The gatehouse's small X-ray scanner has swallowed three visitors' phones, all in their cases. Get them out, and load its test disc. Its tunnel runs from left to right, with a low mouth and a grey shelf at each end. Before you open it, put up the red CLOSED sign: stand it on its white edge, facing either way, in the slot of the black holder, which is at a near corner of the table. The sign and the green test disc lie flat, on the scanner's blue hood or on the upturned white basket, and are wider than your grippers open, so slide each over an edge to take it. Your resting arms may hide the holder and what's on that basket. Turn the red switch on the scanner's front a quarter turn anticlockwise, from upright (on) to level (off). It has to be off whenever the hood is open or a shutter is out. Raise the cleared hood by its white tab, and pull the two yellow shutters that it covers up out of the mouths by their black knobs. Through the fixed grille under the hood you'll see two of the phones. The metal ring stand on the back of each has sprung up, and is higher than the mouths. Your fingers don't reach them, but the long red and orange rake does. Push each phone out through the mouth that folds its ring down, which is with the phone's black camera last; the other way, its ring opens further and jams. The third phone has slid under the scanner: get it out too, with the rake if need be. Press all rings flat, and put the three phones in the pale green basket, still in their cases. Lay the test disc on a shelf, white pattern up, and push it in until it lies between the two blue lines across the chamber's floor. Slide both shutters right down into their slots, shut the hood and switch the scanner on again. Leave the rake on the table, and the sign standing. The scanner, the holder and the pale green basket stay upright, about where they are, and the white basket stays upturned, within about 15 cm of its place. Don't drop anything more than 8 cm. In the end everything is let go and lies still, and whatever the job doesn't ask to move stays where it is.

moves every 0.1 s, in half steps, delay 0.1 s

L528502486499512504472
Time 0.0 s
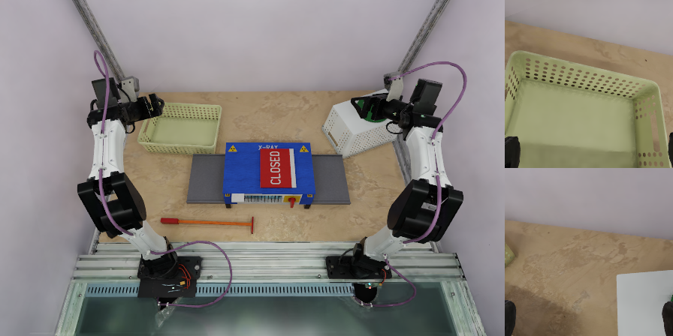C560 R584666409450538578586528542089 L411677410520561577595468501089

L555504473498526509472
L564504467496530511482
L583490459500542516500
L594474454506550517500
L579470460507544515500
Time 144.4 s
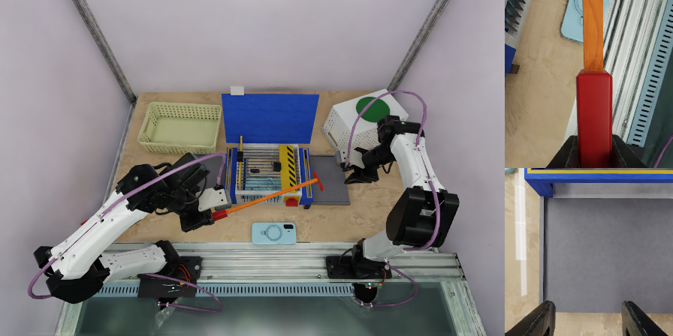C560 R572701356455589501501499600040 L468680313539592503531490405016

L448506561529510502490
L441508558528508504490
L429508567528502506490
L439508555526504506490
L437508547525506509490
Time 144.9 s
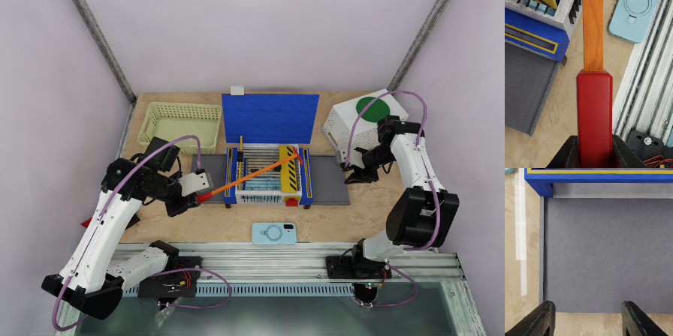C560 R572701356455589501501499600040 L457679325541590516538499407016

L430510544523504511490
L417512549523498511490
L429512541521500512490
L427512533520502514490
L423514530518502516490
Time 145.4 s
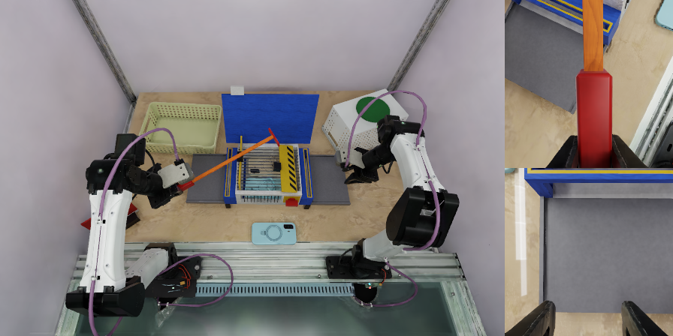C560 R572701356455589501501499600040 L445679333538588529545510411016

L409514533518498516490
L422514526514500517490
L422514520512502518490
L418512516511502520490
L401512516511496522490
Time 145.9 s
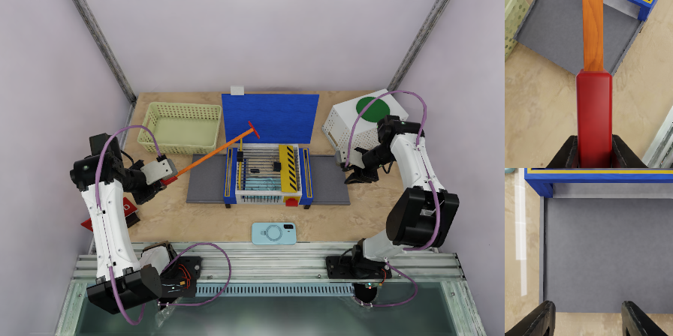C560 R572701356455589501501499600040 L431680338532588536551516416016

L414510511509498521490
L415508507507502523490
L411508506504504526490
L398510504502502528490
L410508502500502529490
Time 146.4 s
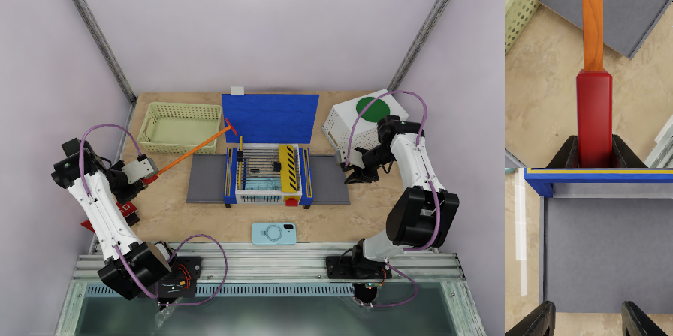C560 R572701356455589501501499600040 L416683339525589538557518420016

L409518504494508528490
L405524507486512530490
L392532510480514529490
L403530505482512529490
L420538516478520530490
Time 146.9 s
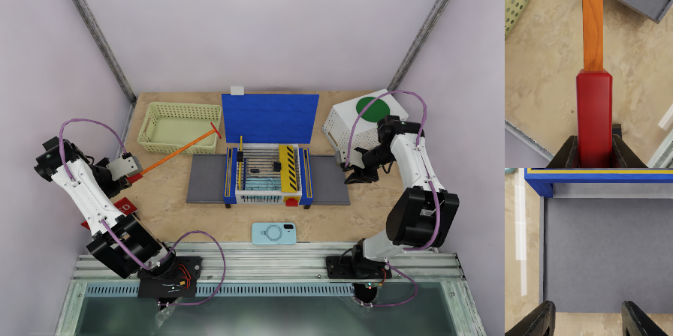C560 R572701357455589501501499600040 L402687342522592532554516418016

L434544527474528528490
L448536522479524525490
L456546530479528527490
L462544531480528531490
L467542534480528531490
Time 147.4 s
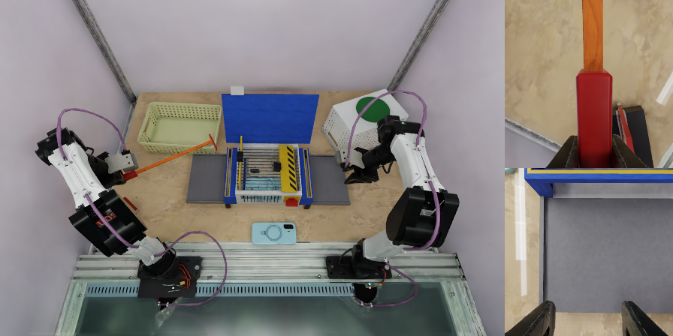C560 R572701357455589501501499600040 L395695349519596519543509410016

L470546529482524529490
L471544515485518526490
L475536506489516523490
L479536499488514519490
L482538494487512515490
